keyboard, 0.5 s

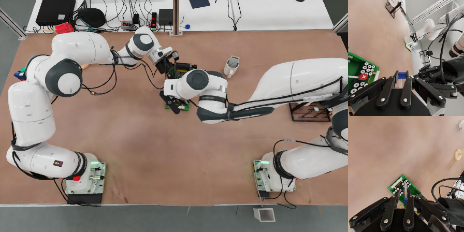R -2 825 415, -22 93 30, -65 -37 67, 28. L 18 839 466, 54 41 -73, -4 -86 -52, 27. Camera 1054, -1 94 35, 100 1 0

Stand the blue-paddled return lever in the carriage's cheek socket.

R> a8 f18 w10 x5 L> x27
